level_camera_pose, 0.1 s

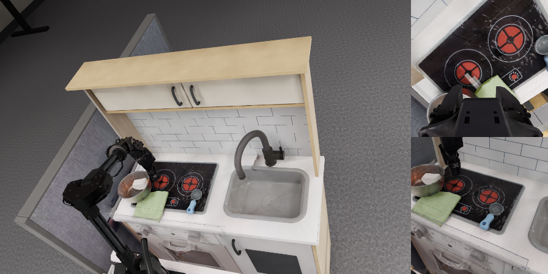R -442 793 656, 3 100 3, 57 1 -82, 50. Camera 952, -23 70 67, 95 31 0
R390698414503600503557501418050

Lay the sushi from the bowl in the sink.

R384699414502600506546505411044
